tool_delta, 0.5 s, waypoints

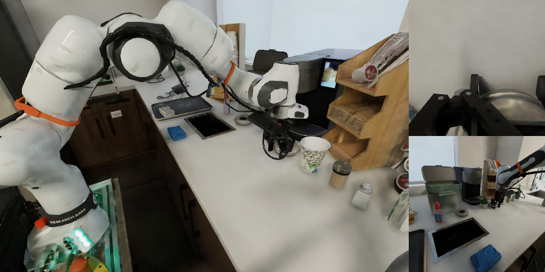R 244 476 657, -1 100 -1, -40 1 92, 60. Camera 484, -4 49 87, 100 9 0

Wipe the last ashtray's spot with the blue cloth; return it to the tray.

R516502465499501500528
